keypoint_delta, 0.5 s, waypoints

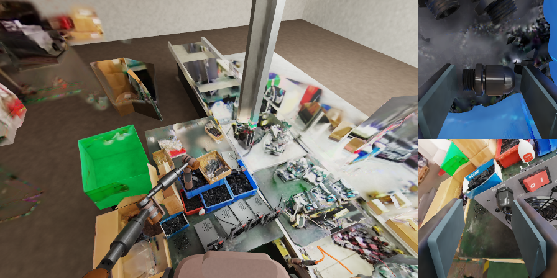R 69 1116 287, -66 41 63, 73 57 38, 35. L -128 1174 711, 0 100 0, 13 0 -99, 48. Camera 1315, 0 71 70, 100 0 0

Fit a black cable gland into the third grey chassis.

R500500500503502502496497498 L501460501486501514516500488
